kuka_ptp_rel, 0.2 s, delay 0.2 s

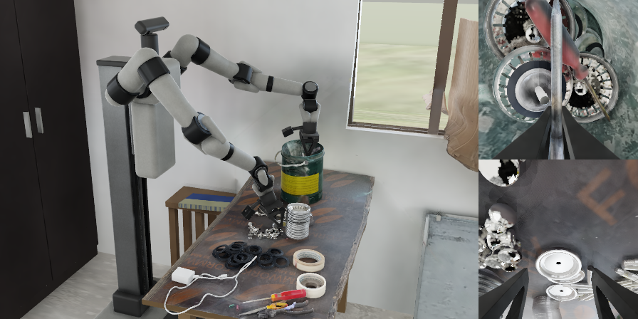R joints -39 -3 -80 -49 -113 -32 -16, 432 84 24, 29 23 -93, -64 77 0, 55. L joints -44 39 -22 -51 -75 -77 -49, 475 372 201, -2 0 -100, -37 93 0, 9. Camera 908 -1658 924, -32 88 -34, 94 34 0

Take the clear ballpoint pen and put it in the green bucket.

R: PTP_REL {A1 -0.01, A2 0.00, A3 -0.02, A4 0.05, A5 0.07, A6 0.06, A7 0.00}
R: GRIP(57.0)
L: PTP_REL {A1 0.01, A2 0.07, A3 -0.25, A4 -0.01, A5 -0.09, A6 0.13, A7 0.30}
L: GRIP(0.0)
